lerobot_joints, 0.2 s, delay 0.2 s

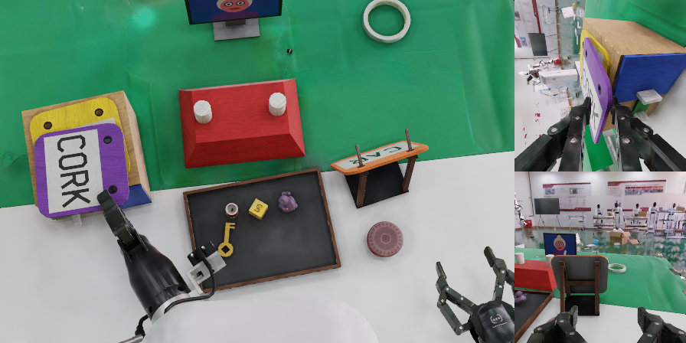R joints -12 33 -110 40 18 69 106, 264 -356 124, 95 18 -26, 19 -98 -1, 81. L joints -14 -9 147 -79 68 79 -107, 412 217 164, 81 44 -38, -33 -19 -93, 25. Camera 139 1 1314, 25 -3 -97, -11 -99 0
{"right_j1.pos": -11.7, "right_j2.pos": 33.1, "right_j3.pos": -110.1, "right_j4.pos": 40.0, "right_j5.pos": 18.2, "right_j6.pos": 69.3, "right_j7.pos": 106.2, "right_grip.pos": 68, "left_j1.pos": -14.2, "left_j2.pos": -9.2, "left_j3.pos": 146.8, "left_j4.pos": -79.3, "left_j5.pos": 68.0, "left_j6.pos": 78.7, "left_j7.pos": -107.2, "left_grip.pos": 21}

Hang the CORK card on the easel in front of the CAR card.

{"right_j1.pos": -11.7, "right_j2.pos": 33.1, "right_j3.pos": -110.1, "right_j4.pos": 40.0, "right_j5.pos": 18.2, "right_j6.pos": 69.3, "right_j7.pos": 106.2, "right_grip.pos": 69, "left_j1.pos": -13.7, "left_j2.pos": -11.7, "left_j3.pos": 145.6, "left_j4.pos": -89.3, "left_j5.pos": 66.2, "left_j6.pos": 80.6, "left_j7.pos": -100.0, "left_grip.pos": 9}
